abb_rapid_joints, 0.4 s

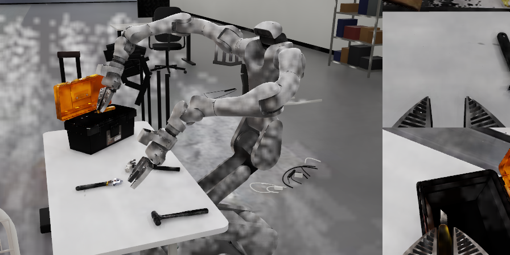R joints 51 -70 -146 -82 86 -48 22, 360 -469 204, 47 15 -87, 31 -95 1, 17. L joints 11 45 92 -101 -115 22 52, 414 94 72, 63 -10 -77, -15 -99 1, 44. Base. Camera 907 1473 824, -45 -83 -34, -88 48 0
T_ROB_R: MoveAbsJ [51.2,-70.5,-146.2,-81.8,85.7,-47.6,22.4], vmax, fine, tool0;
T_ROB_R: g_MoveTo 17.5;
T_ROB_L: MoveAbsJ [10.8,45.4,91.9,-101.3,-114.7,21.9,52.4], vmax, fine, tool0;
T_ROB_L: g_MoveTo 44.3;
Set_base [0.0,0.0,0.0];

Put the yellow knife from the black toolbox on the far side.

T_ROB_R: MoveAbsJ [45.8,-64.9,-140.7,-82.4,102.5,-49.5,6.1], vmax, fine, tool0;
T_ROB_R: g_MoveTo 0.0;
T_ROB_L: MoveAbsJ [10.2,51.9,92.0,-105.3,-115.4,24.3,50.6], vmax, fine, tool0;
T_ROB_L: g_MoveTo 45.5;
Set_base [0.0,-0.1,0.0];
